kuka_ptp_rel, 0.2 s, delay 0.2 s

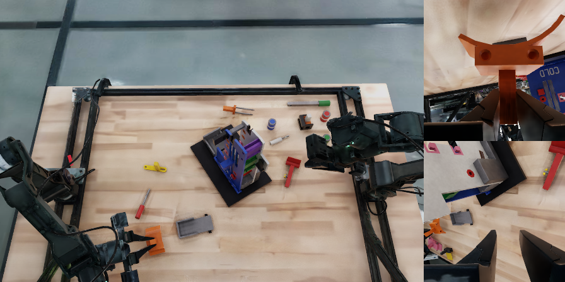R joints -3 49 52 -58 -1 89, 9 -236 219, 2 58 -82, -3 -82 -58, 19. L joints -58 96 37 -12 -58 125, -156 185 81, 30 -81 -49, 95 24 19, 13. Camera -310 11 1041, 43 1 -90, 0 -100 -1

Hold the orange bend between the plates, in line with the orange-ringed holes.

R: GRIP(19.6)
L: PTP_REL {A1 -0.26, A2 0.74, A3 -0.19, A4 0.52, A5 -0.07, A6 -0.33}
L: GRIP(0.0)
